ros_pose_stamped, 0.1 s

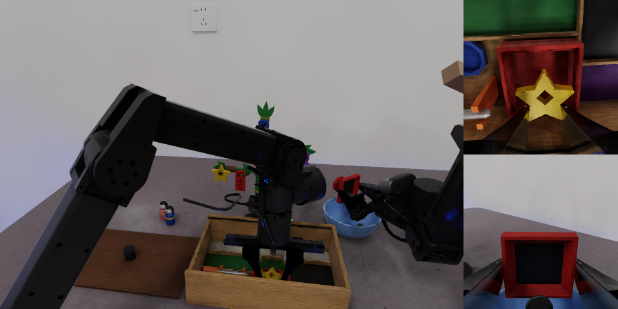R 519 -200 111, 76 65 0, 65 -76 1, 62. L 254 -21 53, -11 -1 -99, 1 -100 1, 28. Camera -195 -17 478, 92 14 -38, 15 -99 0
right_pose: {position: {x: 0.5186, y: -0.1995, z: 0.1108}, orientation: {x: -0.663, y: -0.247, z: -0.664, w: 0.242}}
right_gripper: {position: 0.0617}
left_pose: {position: {x: 0.2538, y: -0.0210, z: 0.0527}, orientation: {x: 0.999, y: 0.003, z: -0.053, w: 0.003}}
left_gripper: {position: 0.0282}

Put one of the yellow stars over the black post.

right_pose: {position: {x: 0.5185, y: -0.1993, z: 0.1110}, orientation: {x: -0.663, y: -0.248, z: -0.664, w: 0.243}}
right_gripper: {position: 0.0517}
left_pose: {position: {x: 0.2548, y: -0.0201, z: 0.0445}, orientation: {x: 0.998, y: 0.004, z: -0.055, w: -0.001}}
left_gripper: {position: 0.0173}
